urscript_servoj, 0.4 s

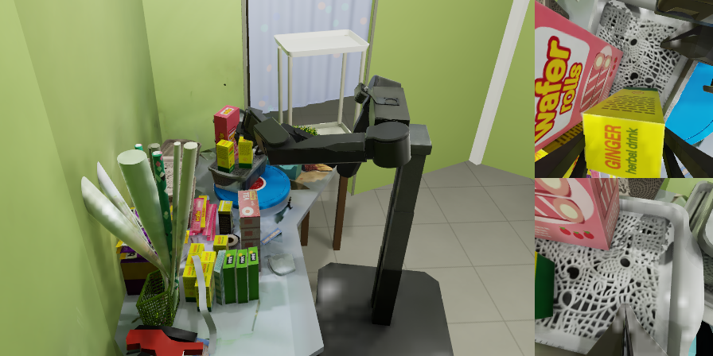R joints -16 6 -1 -97 -4 -5 70, 507 -258 170, 69 -7 -72, -11 -99 0, 1. L joints 78 6 -83 53 59 -26 -67, 540 -158 269, 26 -24 -93, -96 -7 -25, 62. Camera 197 1563 1295, 12 -82 -56, -99 -14 0
servoj([-0.2756, 0.1069, -0.0228, -1.6948, -0.0673, -0.0919, 1.2132]) # right
rq_move(253) # right
servoj([1.3631, 0.1124, -1.4573, 0.9167, 1.0275, -0.4613, -1.1618]) # left
rq_move(97) # left

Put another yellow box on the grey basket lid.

servoj([-0.2725, 0.1071, -0.0223, -1.6854, -0.0638, -0.0942, 1.2260]) # right
servoj([1.3566, 0.1192, -1.4605, 0.9018, 1.0278, -0.4607, -1.1661]) # left
rq_move(54) # left
